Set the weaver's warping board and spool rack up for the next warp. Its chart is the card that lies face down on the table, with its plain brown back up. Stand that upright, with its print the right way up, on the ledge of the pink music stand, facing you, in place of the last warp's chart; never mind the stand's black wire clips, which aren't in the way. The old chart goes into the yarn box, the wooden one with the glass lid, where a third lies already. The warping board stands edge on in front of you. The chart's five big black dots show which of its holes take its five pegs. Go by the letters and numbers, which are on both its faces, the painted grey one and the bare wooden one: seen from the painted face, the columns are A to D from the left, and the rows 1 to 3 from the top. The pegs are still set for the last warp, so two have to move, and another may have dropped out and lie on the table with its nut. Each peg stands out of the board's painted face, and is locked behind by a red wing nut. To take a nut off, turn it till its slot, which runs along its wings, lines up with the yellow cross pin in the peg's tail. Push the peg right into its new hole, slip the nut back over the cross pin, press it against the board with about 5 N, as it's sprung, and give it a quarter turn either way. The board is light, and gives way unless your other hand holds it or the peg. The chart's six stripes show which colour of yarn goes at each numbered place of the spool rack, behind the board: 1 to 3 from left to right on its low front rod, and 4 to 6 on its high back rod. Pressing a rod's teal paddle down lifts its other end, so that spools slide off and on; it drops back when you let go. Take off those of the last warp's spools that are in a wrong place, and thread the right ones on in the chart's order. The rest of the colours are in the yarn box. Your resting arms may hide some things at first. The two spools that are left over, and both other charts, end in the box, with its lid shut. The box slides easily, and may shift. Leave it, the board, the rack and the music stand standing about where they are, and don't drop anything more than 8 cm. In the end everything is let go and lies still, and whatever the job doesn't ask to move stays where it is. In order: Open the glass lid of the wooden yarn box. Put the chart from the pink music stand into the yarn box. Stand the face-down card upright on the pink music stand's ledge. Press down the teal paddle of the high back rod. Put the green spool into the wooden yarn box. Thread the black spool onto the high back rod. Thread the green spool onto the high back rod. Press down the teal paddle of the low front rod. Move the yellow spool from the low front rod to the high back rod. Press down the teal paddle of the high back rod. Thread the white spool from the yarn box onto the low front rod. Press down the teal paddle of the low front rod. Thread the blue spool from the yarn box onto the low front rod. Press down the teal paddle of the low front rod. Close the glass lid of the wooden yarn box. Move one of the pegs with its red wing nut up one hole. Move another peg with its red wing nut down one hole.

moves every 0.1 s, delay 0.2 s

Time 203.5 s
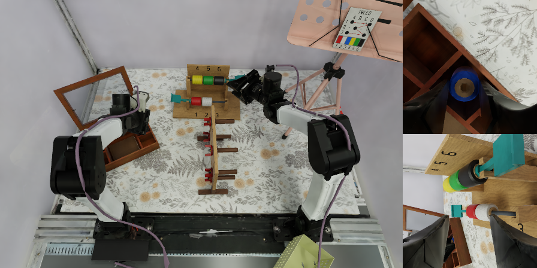C560 R535686411450531581548588495049 L444714381520578560595499470038

L499500500500499501484
L499500500500499501484
R491481499499501514500 L499499496497500500490
R483462499499501527500 L499498491494500500490
R475451494498499535500 L499491489492500500490
R468446487497495538500 L499484487491500500490
R469453482497493533506 L500468492494499499490
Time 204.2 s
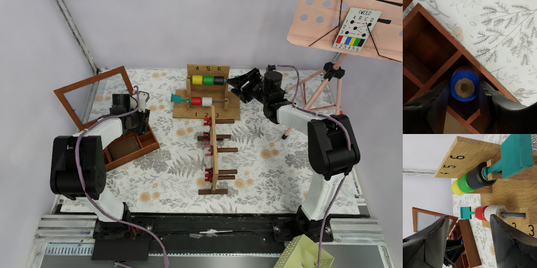C560 R534682412449526582537593494049 L444714381520578559595499470038

R469461478496491528506 L502454497497498498490
R475473479497492520505 L509432518508493490490
R482482481497494514500 L517414538518488482490
R489491485497496508500 L533422548520484471490
R492498486497496504500 L548437550518483461490
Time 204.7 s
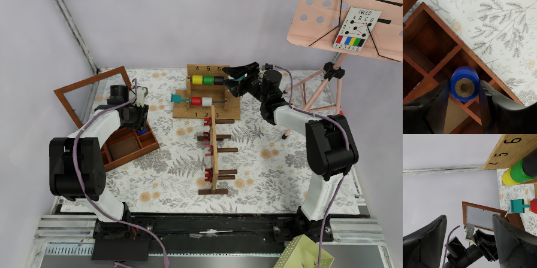C560 R526668411441509580505600493055 L444705381520581556596496472038

R493500487498497502500 L560449547514485454490
R493501487499497501500 L568453547511487450490
R493501487499497501500 L571452544508490448490
R493501487499497501500 L570446541507492446490
R493501487498497501500 L568437535506496445490
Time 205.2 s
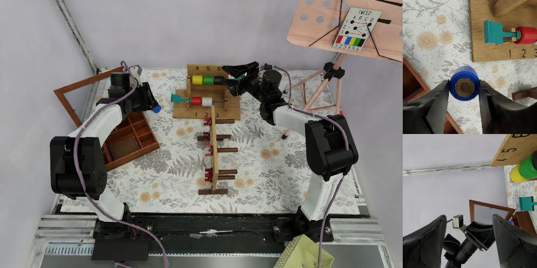C560 R525666411440507580501600492055 L459692396534561572591460491038

R493501487498497501500 L567431530506499445490
R494500488499497501500 L566429522503503445490
R496494492 L565428515500506446490
R499490495 L561432507497509449490
R501490498 L557435500496512452490
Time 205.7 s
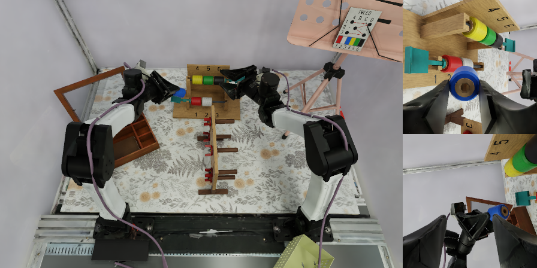C560 R524669408439509579501599489055 L481682406555536575554416500038

R501493499 L549445496496513460490
L543454493496513467490
R501503501 L531463495498510477490
R500504502 L522468496500508484490
R501504502 L514471498503505490490
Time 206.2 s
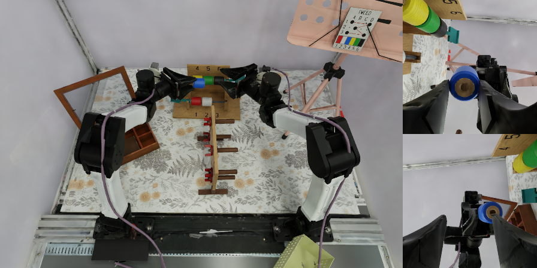C560 R523665407438506578500600492055 L498673407573514567510401510038

R501503502 L510473499505504493490
R500503501 L508475500505503495490
R500503501 L508477499506503496490
R500503501 L508479499505503497490
R501503501 L508479499506503497490
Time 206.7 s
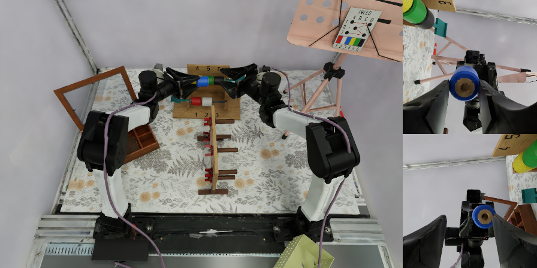C560 R523665407438506578500600492055 L501671406575509565501401513038

R500503501 L507482499505503498490
R500503501 L505487499504502499490
R500503501 L501495500
R500503501
R500503501
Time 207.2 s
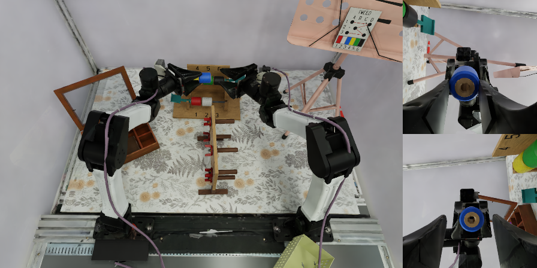C560 R523665407438506578500600492055 L503665406577504564499400508038

R500503501
R501503501
R500503501
R500503501
R500503501
R500503501
R500503501
R500503501
R500502501
R500502501
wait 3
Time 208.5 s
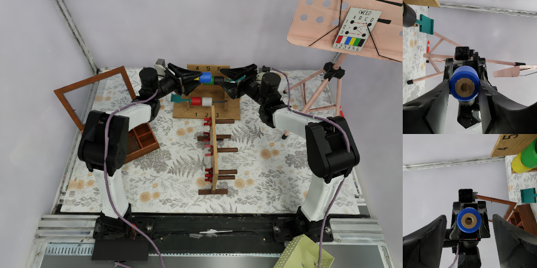C560 R523666407438507578500600492055 L503665406577504563499400507038

R495501502499502500500
R490502505498504500500
R480502504498503500500
R473500502499501500500
R472494501501499500500
R475489500
R485489502
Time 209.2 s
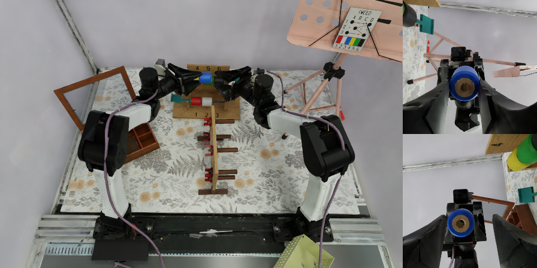C560 R517669407438509578501599490055 L503665406577504563499400508038

R491491502
R496494503
R499495504
R499494504
R499494503
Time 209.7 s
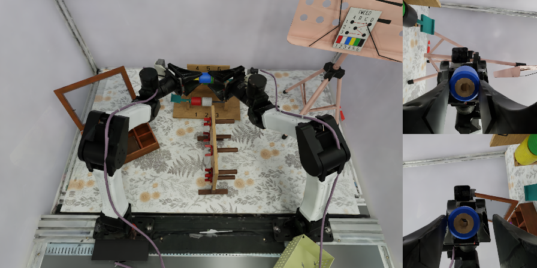C560 R513668406437508578501600491056 L503666406577504563499400508038

R499496501
hold
hold
hold
R499499499501499500465
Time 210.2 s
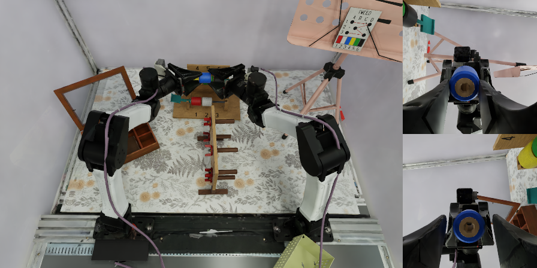C560 R513666408438507578500600491056 L503666406577504563499400508038

R500499499501499500465
R500499499501499500475
R500499499501499500485
R500499500501499500485
R500499500501499500485
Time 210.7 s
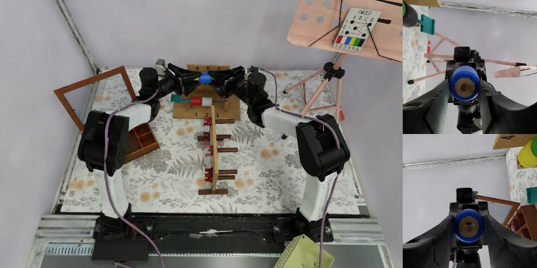C560 R512667407438508578500600491037 L503666406577505563500400508038

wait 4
L500499500500500500517
L500499500500500500517
L500499500500500500516
R500498499
R500496500
R500496500
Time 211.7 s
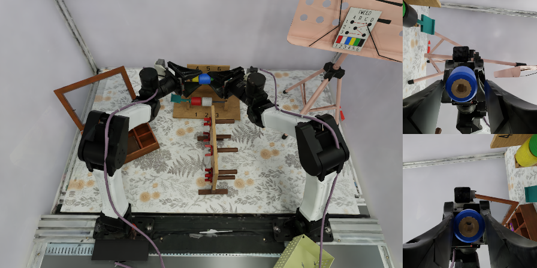C560 R512668407438508578501600490037 L503666406577505563500400508054

R500496500
R501496500 L488507500501500504500
R501497500 L476515501503499509500
R510512497499498492490 L468526508507495520495
R519527492497494484490 L461536516510490528495
R543527499500496475490 L468541516514490537488
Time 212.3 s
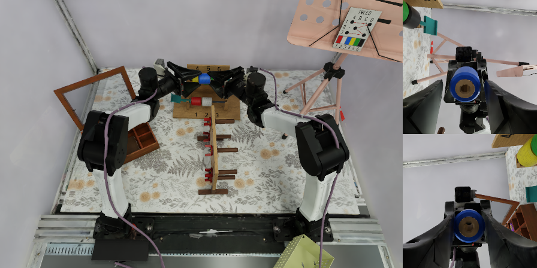C560 R512667407437507578501600491037 L501667407577506564503400505054

R567523507502500469490 L477541514516491543491
R577519514505505468490 L481539511517494548486
R574514515507506468490 L481534510517497551491
R546522508504503474490 L479530506516500552486
R524532501499500480490 L478529502515503553491
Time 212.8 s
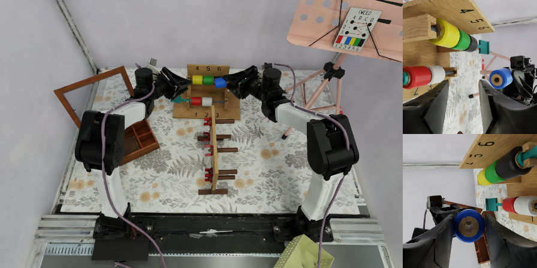C560 R531676412442522579528596494037 L491683412563527573545411494037

R509526496497499488490 L474527498512506554485
R505519496496499493490 L471524495510508554491
R503516496495500496490 L471516494509510551486
R502515496495500497490 L472512492507512549492
R502514496495501498490 L476505492506511541485
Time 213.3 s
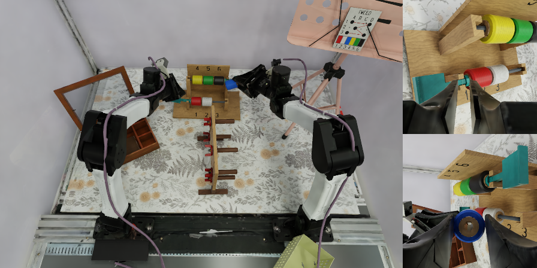C560 R539680413447528580545589499037 L484696413545549575586454479016

R502514496495501498490 L481498493505511535492
R502514496495501499490 L487493495504508524500
R503513497495501499490 L492489496503506516500
R503511497496501499490 L496486498503503509500
R502510498496501499490 L499485499503502504500
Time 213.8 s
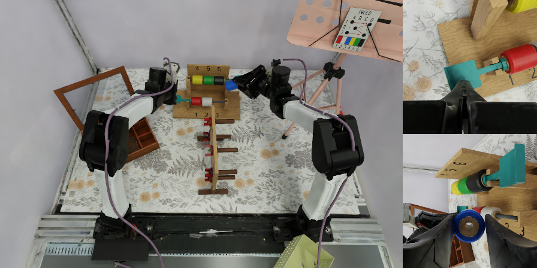C560 R539681413447529580546589498037 L477702411531562572593494465000

R501508498 L501484499503501502500
R501506499 L502484499503501500500
R501504499 L503487503505500499500
R501503499 L504490507508500498500
R500503499 L504498507508500498500
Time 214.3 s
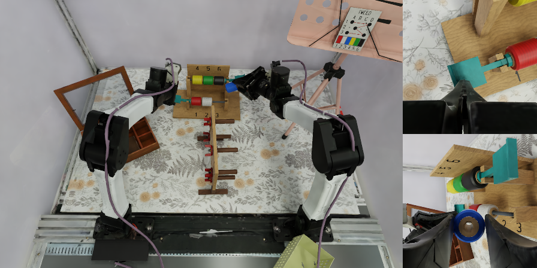C560 R539683412447532579547588495037 L476702411529564571593499463000

L504508505506500499500
L502522499
L501531495499500501500
L500537492496500501500
L500539490494500502500
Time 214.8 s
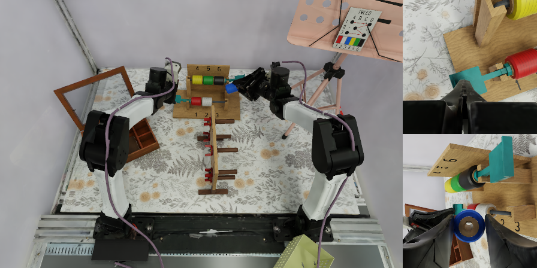C560 R539684412448533579547588494037 L477701413530558576593500463000

L499535489494500502500
L499532488493500502500
L499530487493500502500
L499528487493500502500
L499528487493500502500
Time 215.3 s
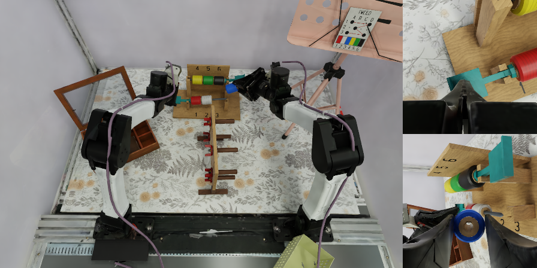C560 R540684412448533579547588494037 L477704414531556577593500463000

L499528487493500502500
L499526488493500502500
L500522488493500502500
L499518489494501502500
L499513491495501501500
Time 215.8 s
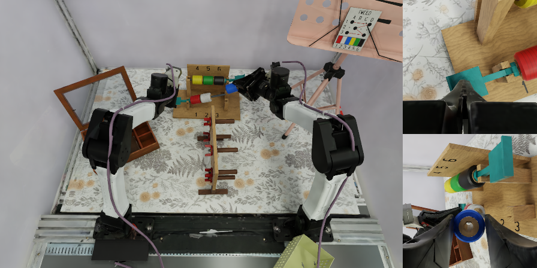C560 R540684412448533579547588494037 L477707414530557577593501463000

L499508493496501501500
L499508493496500501500
R500498504503504500490 L502509494496502500500
R499497508505509500490 L504509496496503500500
R495501504504508499490 L504509496496503500500
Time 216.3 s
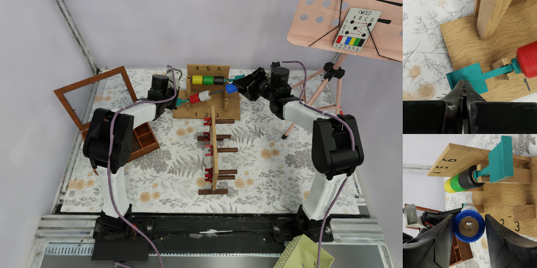C560 R540684412448533579547588494037 L477709413529558576593501463000

R490504499503505499490 L503509496496502500500
R490502497 L503509496496502500500
R494499498 L503509496496502500500
R498496501 L503509496496502500500
R499494502 L503509496496502500500
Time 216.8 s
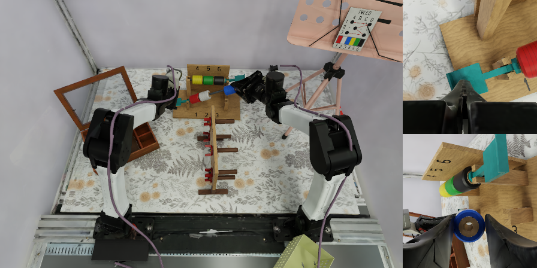C560 R538687412453533582549587493037 L477709413529558576593501463000

R499495501 L503509496496502500500
R498496500 L503509496496502500500
R498496500 L503509496496502500500
R498497500 L503509496496502500500
R499497500 L503509496496502500500
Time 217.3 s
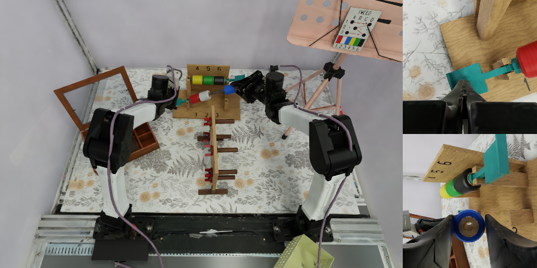C560 R538686412454532583549587493037 L477709413529558576593501463000

R499498500 L503509496496502500500
L503509496496502500500
L503509496496502500500
L503509496496502500500
L503509496496502500500
L503509496496502500500
L503509496496502500500
L503509496496502500500
L503509496496502500500
L503509496496502500500
L503509496496502500500
L503509496496502500500
L503509496496502500500
L503509496496502500500
L503509496496502500500
R498498499 L503509496496502500500
R497498499500499501490 L503509496496502500500
R497498499 L503509496496502500500
R498498499 L503509496496502500500
R499498500 L503509496496502500500
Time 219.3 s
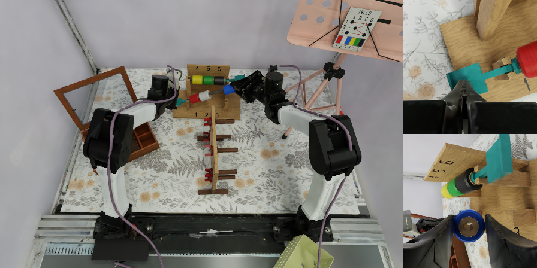C560 R537686412454531583548587494037 L477709413529558576593501463000

R499498500 L503509496496502500500
R499498500 L503509496496502500500
R499498500 L503509496496502500500
R499498500 L503509496496502500500
L503509496496502500500
L503509496496502500500
L503509496496502500500
L503509496496502500500
L503509496496502500500
L503509496496502500500
L503509496496502500500
L503509496496502500500
L503509496496502500500
L503509496496502500500
L503509496496502500500
L503509496496502500500
L503509496496502500500
L503509496496502500500
L503509496496502500500
L503509496496502500500
L503509496496502500500
L503509496496502500500
R498499502 L503509496496502500500
R495499504501501501490 L503509496496502500500
R491502502501500500490 L503509496496502500500
R488507501500499500490 L503509496496502500500
R491508501 L503509496496502500500
R492508500 L503509496496502500500
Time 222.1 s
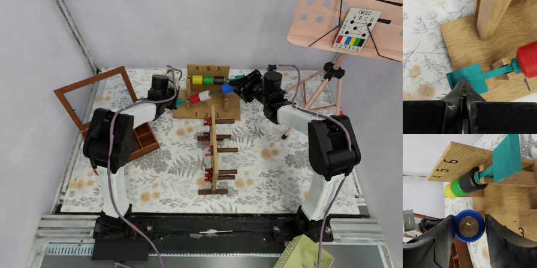C560 R536685412454530583547588494037 L477709413529558576593501463000

R492508500 L503509496496502500500
R492507500 L503509496496502500500
R492507500 L503509496496502500500
R492507500 L503509496496502500500
R493506501 L503509496496502500500
R497503501 L503509496496502500500
L503509496496502500500
